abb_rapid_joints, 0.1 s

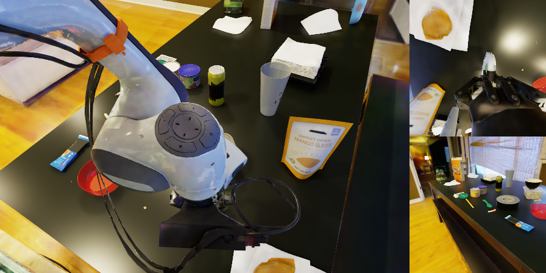R joints -51 23 1 -133 31 158 -101, 340 -395 89, 19 7 -98, -38 92 0, 21. Camera 120 -524 613, 59 32 -74, 42 -90 -5
MoveAbsJ [-50.7,23.1,0.5,-133.3,31.3,158.0,-101.4], vmax, fine, tool0;
g_MoveTo 20.5;

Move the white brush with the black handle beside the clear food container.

MoveAbsJ [-48.2,20.8,0.5,-137.0,34.6,162.0,-91.1], vmax, fine, tool0;
g_MoveTo 0.0;
